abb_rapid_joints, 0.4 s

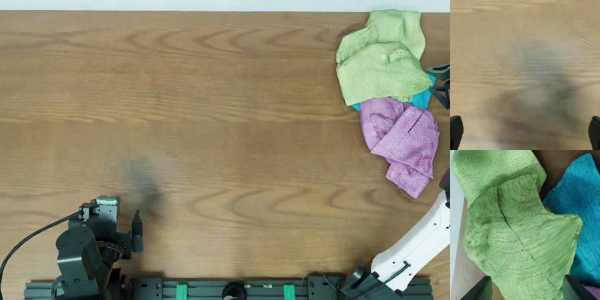R joints -37 134 111 -46 -40 27, 484 -486 97, 63 34 -70, -58 -40 -71, 49. L joints 5 -1 17 -57 7 9, 160 251 111, 78 -1 -62, -6 -100 -5, 90. Camera 20 36 908, 33 -2 -94, -1 -100 2
T_ROB_R: MoveAbsJ [-37.1,133.7,111.4,-46.0,-40.4,27.2], vmax, fine, tool0;
T_ROB_R: g_MoveTo 48.8;
T_ROB_L: MoveAbsJ [5.0,-0.6,17.3,-57.3,7.0,9.5], vmax, fine, tool0;
T_ROB_L: g_MoveTo 90.4;

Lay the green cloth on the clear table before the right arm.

T_ROB_R: MoveAbsJ [-37.5,135.5,114.0,-47.0,-41.9,27.4], vmax, fine, tool0;
T_ROB_R: g_MoveTo 47.7;
